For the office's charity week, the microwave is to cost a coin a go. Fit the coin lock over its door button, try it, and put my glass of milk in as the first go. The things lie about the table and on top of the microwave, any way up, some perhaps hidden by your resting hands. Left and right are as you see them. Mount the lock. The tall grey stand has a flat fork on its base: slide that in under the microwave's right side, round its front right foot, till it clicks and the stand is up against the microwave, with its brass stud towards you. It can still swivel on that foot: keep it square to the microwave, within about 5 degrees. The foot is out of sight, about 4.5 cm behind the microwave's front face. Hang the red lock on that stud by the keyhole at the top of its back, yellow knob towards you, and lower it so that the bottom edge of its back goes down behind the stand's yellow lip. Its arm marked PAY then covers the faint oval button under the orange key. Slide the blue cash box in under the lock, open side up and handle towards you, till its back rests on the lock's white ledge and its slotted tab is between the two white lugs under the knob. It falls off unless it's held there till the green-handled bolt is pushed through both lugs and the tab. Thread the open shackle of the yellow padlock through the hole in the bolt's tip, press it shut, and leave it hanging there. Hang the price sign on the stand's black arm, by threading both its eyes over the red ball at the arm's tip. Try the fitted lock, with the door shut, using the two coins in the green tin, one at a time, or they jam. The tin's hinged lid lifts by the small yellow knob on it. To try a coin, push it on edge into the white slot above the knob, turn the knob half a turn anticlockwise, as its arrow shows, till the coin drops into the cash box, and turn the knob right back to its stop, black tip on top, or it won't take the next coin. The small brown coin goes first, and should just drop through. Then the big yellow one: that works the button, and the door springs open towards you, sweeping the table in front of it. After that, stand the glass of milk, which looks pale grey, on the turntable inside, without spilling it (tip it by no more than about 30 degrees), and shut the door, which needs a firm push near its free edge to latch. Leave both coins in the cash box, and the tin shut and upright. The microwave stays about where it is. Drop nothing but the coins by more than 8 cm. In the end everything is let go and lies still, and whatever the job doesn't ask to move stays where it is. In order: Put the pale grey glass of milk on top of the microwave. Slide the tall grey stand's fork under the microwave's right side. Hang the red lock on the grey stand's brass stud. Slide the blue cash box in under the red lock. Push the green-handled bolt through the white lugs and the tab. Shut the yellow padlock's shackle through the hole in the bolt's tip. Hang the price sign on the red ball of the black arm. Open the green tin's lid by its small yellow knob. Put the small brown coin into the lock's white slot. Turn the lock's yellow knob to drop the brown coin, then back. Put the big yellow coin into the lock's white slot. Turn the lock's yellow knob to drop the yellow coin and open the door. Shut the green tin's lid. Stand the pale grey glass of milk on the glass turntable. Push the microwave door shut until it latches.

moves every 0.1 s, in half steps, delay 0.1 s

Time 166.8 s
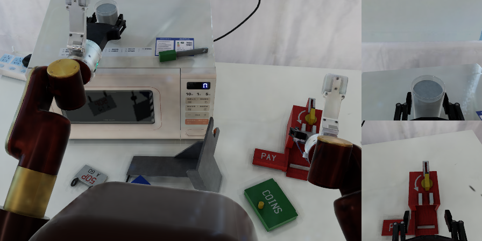C551 R578703400519565574597500475064e592685277 L457658454516515598599499484060e425680314

L498504500
hold
hold
hold
hold
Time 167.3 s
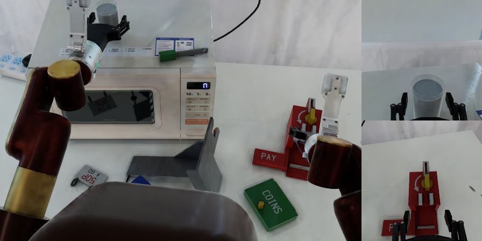C551 R578703401519565574597500475064e592684277 L457658454516515598599499484070e425681313

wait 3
R504514518 L495496480
R508530533 L493492459
R510534535 L489486449
R509526527 L492486453
R505518522 L493486459
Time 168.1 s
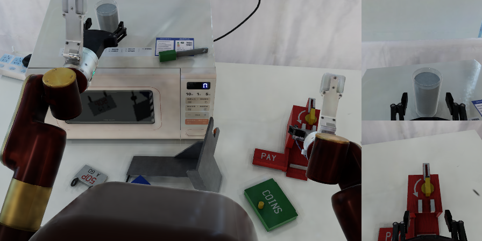C551 R580708406519564574597500475064e592683280 L456657446515516598599501484070e423684309

R504514518 L494490467
R499508510 L495492480
R501506508 L496494484
R499508508e507492505 L496494482
R501508506 L496494482
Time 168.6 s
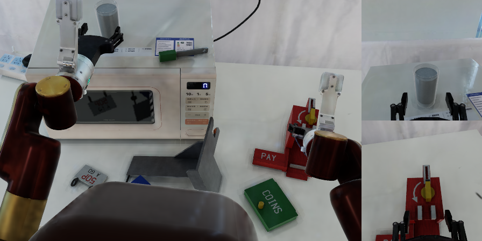C551 R581711410519564574597500475064e592682282 L455656440515515598599501484070e422687305

R503506506 L496494484
R501504508 L496494484
R501506508 L496494484
R499504506 L498496486
R498504502500498500460 L499498492
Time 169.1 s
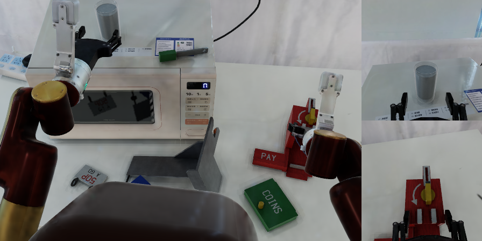C551 R581713411519565574597500475064e593681283 L454655436515515598599501484070e421688303

R498500500500498500460 L500498498
R502500500500500500460
R500500500500500500467
R500500500500500500467
R500500500500500500467
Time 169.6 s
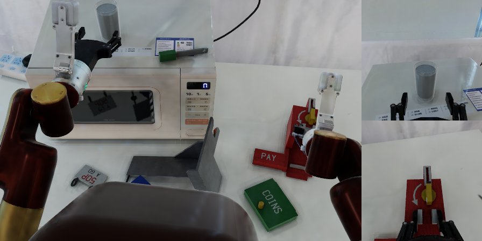C551 R581713412519564574597500476034e593681283 L454655436515515598599501484070e421688302

hold
hold
hold
hold
R502472498 L509508479501502508485
R502446498 L519516455504502516485
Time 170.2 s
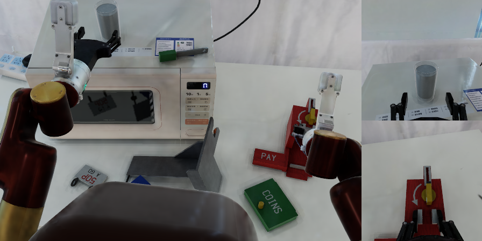C551 R581712411518565574597500476034e594681283 L454655435516515598599500484067e420689302

R518446496502488500490 L527526440505502522468
R529464490504478499490 L532528435505504522476
R546482480502478498490 L532526437505504522485
R541492477500478498490 L531530440505502522500
R539496475500478498490 L532530437507504521500
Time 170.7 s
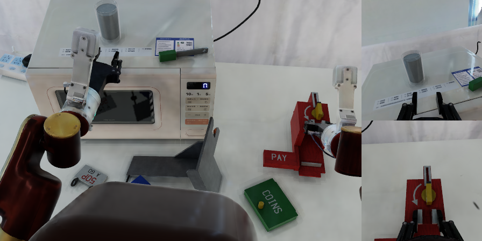C551 R585705409506565576600501491034e603674278 L460659421515513598597518483034e415692292

R537498475500478498490 L534530437507504521500
R533500472500476498490e553444461 L534532437507504523500
R530500470500476498490e550444461 L539534439505504524500
R532502470500478498490 L535536441505504524500
R528502466500478498490 L537538443505504524500
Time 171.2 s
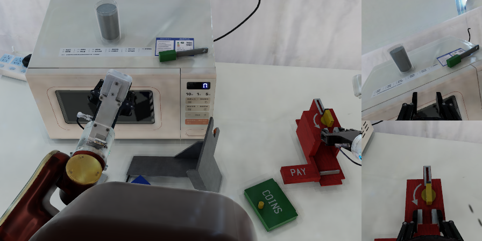C551 R592704402489564576599501514034e616662269 L468666406514511598591537483034e409694282

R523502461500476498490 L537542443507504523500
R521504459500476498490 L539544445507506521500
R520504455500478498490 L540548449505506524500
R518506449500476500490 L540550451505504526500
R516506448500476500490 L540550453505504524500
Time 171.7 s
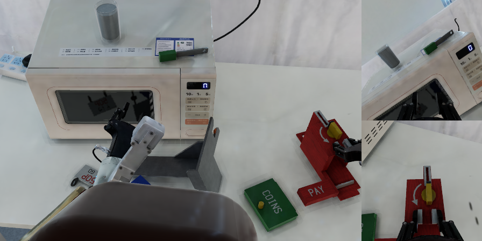C551 R595705392472564572593501536034e623651261 L476676394515507599581556484034e404693275

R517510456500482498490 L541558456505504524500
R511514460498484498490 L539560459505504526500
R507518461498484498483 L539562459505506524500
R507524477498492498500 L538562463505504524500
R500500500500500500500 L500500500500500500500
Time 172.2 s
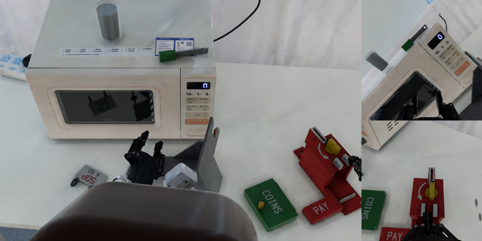C551 R597706382461564566586500551000e625643256 L485688384516505599568572485034e403693273

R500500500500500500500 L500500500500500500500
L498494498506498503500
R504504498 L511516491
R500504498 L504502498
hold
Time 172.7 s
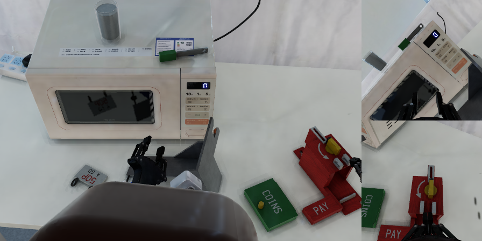C551 R598706382461564566586499551000e625643256 L485689383516504599567573486034e404693273

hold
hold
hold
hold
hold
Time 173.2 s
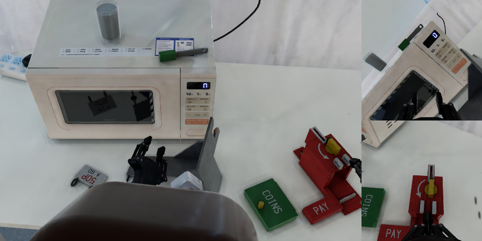C551 R598707382461564566586499551000e626642255 L486689383516504599566573486034e404693273

hold
R485494496508502497514 L513524492501502510500
R473488493517504492510 L528548484504504518500
R464488484519504490522 L536564479505504522500
R462490483519504490515 L536564479505504522500
R462490483519504490510 L536564479505504524500
R472498485511502495500 L523542489502502516500
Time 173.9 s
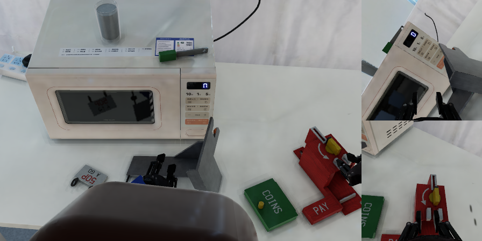C551 R592703381469555578588485546023e627635251 L493702378518502598553584488034e407694273

R472498485509502495516 L523542489502502516500
R470488490517506490516 L528548486506502519500
R458488485521504489511 L534566480505502522500
R468496486511502495500 L521544487502502516500
R462492485515504492516 L521542489502502516500
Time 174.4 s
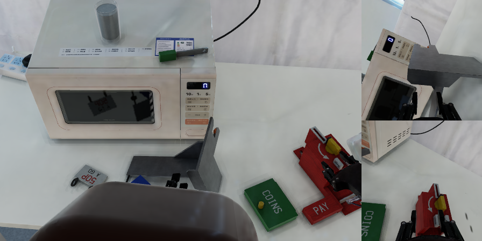C551 R584700379476545586588472539039e627632250 L500714374520502598540591490034e412696274

R454478486528508486516 L527548487506502519500
R430482477531506488526 L521538489503502512500
R437486478529506488517 L504514499
R458492485518504496511 L497496504
R466494488514504496500 L499496504
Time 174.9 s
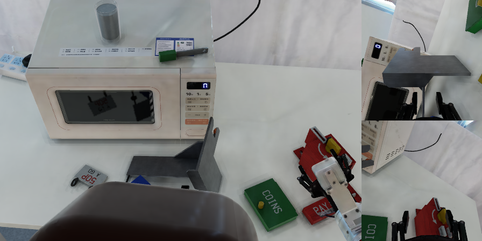C551 R573695375486525596585454525068e626639249 L504722372522502598531595492034e416698275

R471488492517506492500 L499496504
R466492490514504496500 L497496504
R475494493512504497500 L497496504
R485494496508502497500 L498496502
R487496496506502499500 L498496502
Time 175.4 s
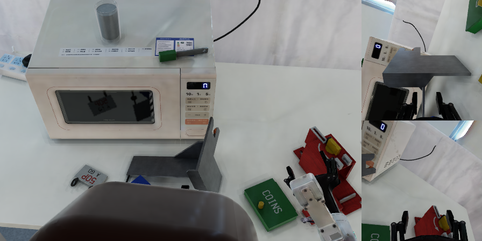C551 R567693374490514599583446516069e624648249 L504722372522502598531595492034e416698275

R490492497508504497500 L499496504
R485496496508502497500 L497496504
R485494496508502497500 L497496504
R487494496508504497500 L498498502
R492498497 L498498502
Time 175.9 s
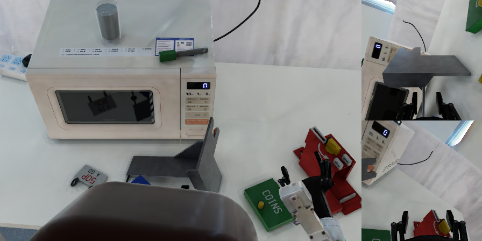C551 R563691372493507599581443510069e622653248 L504722372522501598531595492034e416698275

L498498502
L499498504
L499498504
L498498502
hold
L498498502
L498498502
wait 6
L501502524
L506502544498498502500
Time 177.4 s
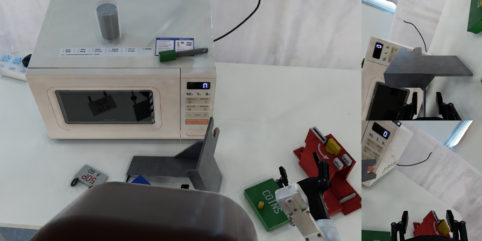C551 R563691372493506600581443509069e621655248 L504721373521501598531595492034e416698276

L505500538
L506500528
L506506528
L506502528
L505502524
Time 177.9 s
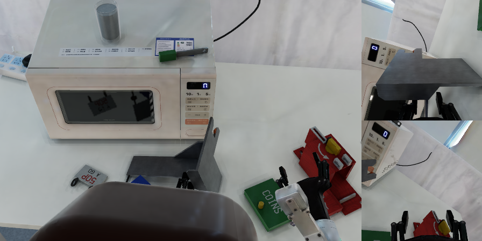C551 R563691372493506600581443509069e621655248 L505721381520502598530595492034e419697280

L504504516
L504504514
L506504513
L506504513
L506504513
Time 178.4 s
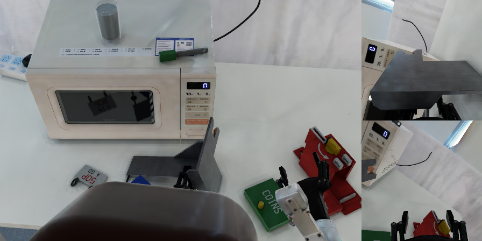C551 R563691372493506600581443509069e621655248 L506721385520502598530595492034e420697283

L503504512
L503502506500500498466
L502504502500500498466
L502504500498500500478
hold
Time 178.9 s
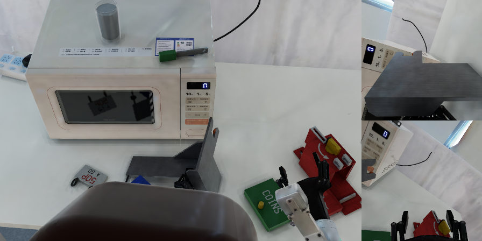C551 R563691372493506600581443509069e621655248 L506721387520502598530595492005e421697284

hold
hold
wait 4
L501472496
L501444496
L502422488
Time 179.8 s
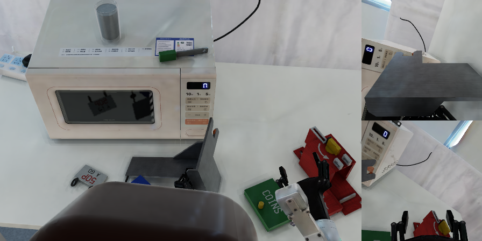C551 R563691372493506600581443509069e621655248 L506720386520505598529595489005e420697284

L504408483507500495496
L504438487508500497496
L504464498506502497496
L500482502
L501480504506500497496
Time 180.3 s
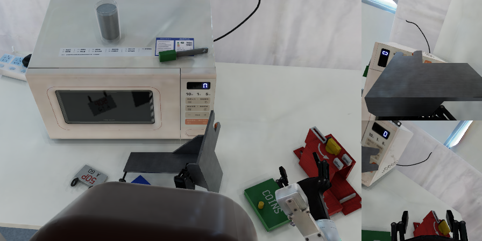C551 R563691372493506600581443509069e621655248 L506711383520505598530595489005e417695285

L502480504506500497496
L502480504506500497496
L501480504
L501480504
L501480504
L501480504
L501480504
L501484504
L500488502
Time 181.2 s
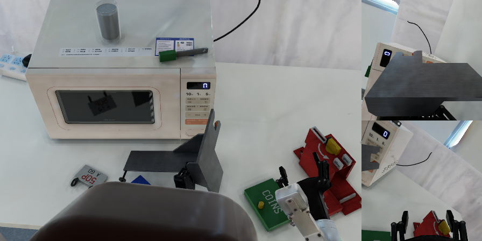C551 R563691372493506600581443509069e621655248 L506709384520503598530595490005e417695285

L500492502
L502494502
L500494502
L500494502
L500494502
L500494502
L500496502
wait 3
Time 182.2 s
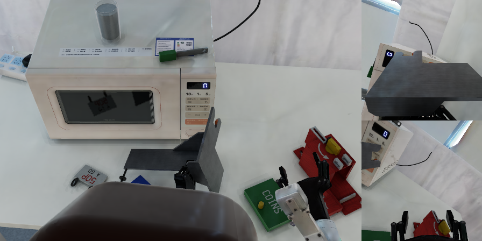C551 R563691372493506600581443509069e621656248 L506708384520502598531595491005e416695286

hold
R489500493501498490500 L500494502492502503496
R476500485502498482500 L500488502484506504496
R461500477503498473500 L502474504476510503496
R452502472502498467500 L506474503468512502496
R448502468502498466500 L507466505468512502496
R448502468504496465500 L507464505468514504496e479462553
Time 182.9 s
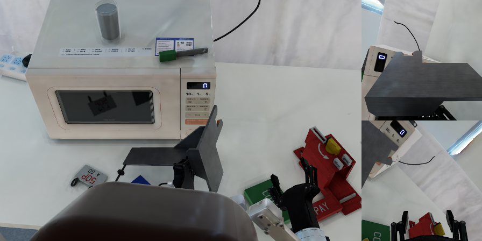C551 R556692367494505600565425508069e620659249 L506705385526523594526592470005e411690294

R448502470504496465500 L507466505468514504496e483460553
R448504472501498464500 L501462510470510502496
R444502475502498466500 L501464510470512502496
R445502479502496466500 L501464510470512504496
R445504483502496466500 L499464510468510504496
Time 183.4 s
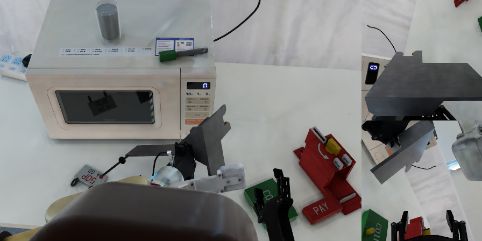C551 R543692361494504600535406506069e615666252 L508699386536551579518579441005e407678309

R444502487504496465500 L500464512468510504496
R442502491504496465500 L498468514466510504496
R445502495503498463500e469532544 L498470514466508504496
R443500497505496463500e460544517 L500468514468506502496e515444540
R443506497504496465500 L503472512466506502496e521446538
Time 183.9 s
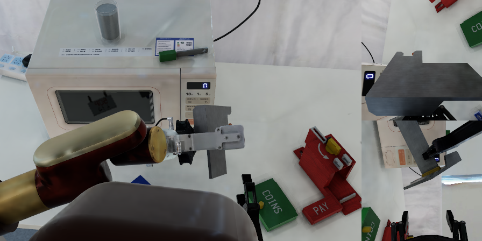C551 R530692358493502600501400502069e609674261 L509692387540573556508558419005e408661322

R442514501503500463500 L505474509464506503496
R433512511505500463500e438554516 L505474509464504503496
R428512521504500469500e432552521 L505480507468502502496
R427510529505500475500 L505488505472500502496
R432506535505500479500 L502490504472500502496
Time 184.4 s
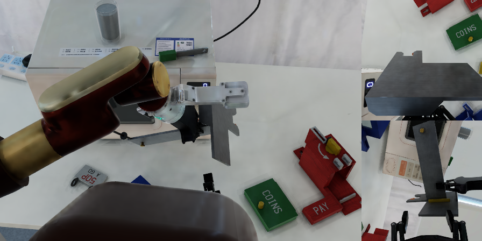C551 R514693360492499600470405497069e596686263 L511686390540586532503533406005e414648331

R457504524504500487500e450532488 L502496498482500500496
R466502531503500492500e449530478 L504498501484496500496e509458511
R469510538501502492500 L510502497478496499496e516452514
R467506541501500492500 L507496505482494500496
R472502534503500492500e460516501 L504500501482494500496
